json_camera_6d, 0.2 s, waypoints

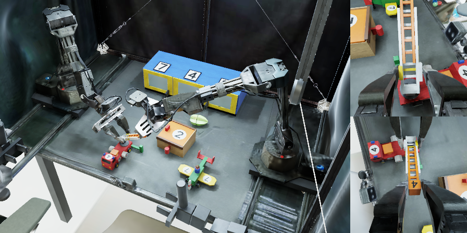R -115 54 1280, -45 37 81, 60 -54 58, 18. L -193 81 1384, 68 73 -5, -61 53 -58, 35. Camera 1076, 0 -73 -68
{"right": {"position": [-0.115, 0.054, 1.280], "rotation": [-0.659, -0.752, -0.020, 0.603, -0.544, 0.583], "gripper": 0.018}, "left": {"position": [-0.193, 0.081, 1.384], "rotation": [0.396, -0.429, -0.812, -0.614, 0.534, -0.581], "gripper": 0.035}}

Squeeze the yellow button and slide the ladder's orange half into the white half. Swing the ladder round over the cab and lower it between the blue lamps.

{"right": {"position": [-0.128, 0.057, 1.294], "rotation": [-0.659, -0.752, -0.012, 0.609, -0.543, 0.578], "gripper": 0.006}, "left": {"position": [-0.193, 0.081, 1.383], "rotation": [0.393, -0.423, -0.817, -0.618, 0.536, -0.575], "gripper": 0.000}}
